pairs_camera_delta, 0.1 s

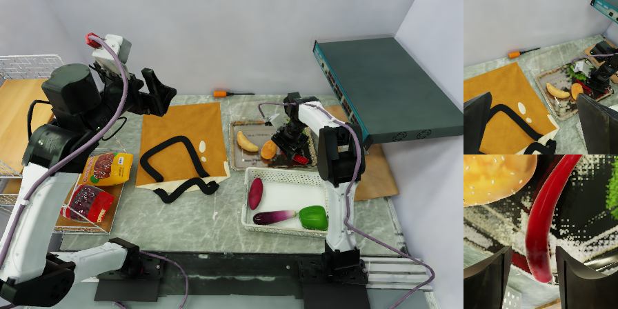R 233 -3 1024, -9 50 86, 68 -60 42, 44. L -177 -156 612, 43 -68 59, 90 27 -34, 88. Camera 888, -2 -55 -84

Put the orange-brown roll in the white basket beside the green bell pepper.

R: position x=-5 y=-20 z=-24 rotation rx=+0.7 ry=+5.6 rz=+5.9 grip=+1 | L: position x=+0 y=+0 z=+0
